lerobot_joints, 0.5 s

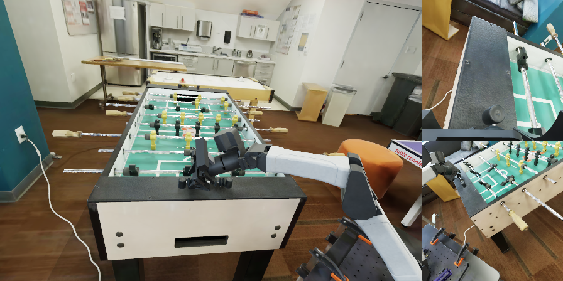R joints 23 138 127 -22 -17 -40, 595 271 150, 63 57 -52, 78 -48 41, 52. Camera 162 610 607, 64 -60 -47, -63 -76 11
{"j1.pos": 22.6, "j2.pos": 137.6, "j3.pos": 126.8, "j4.pos": -22.5, "j5.pos": -16.5, "j6.pos": -39.5, "grip.pos": 70}

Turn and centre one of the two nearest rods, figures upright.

{"j1.pos": 21.5, "j2.pos": 133.4, "j3.pos": 131.6, "j4.pos": -32.4, "j5.pos": -15.9, "j6.pos": -40.7, "grip.pos": 100}
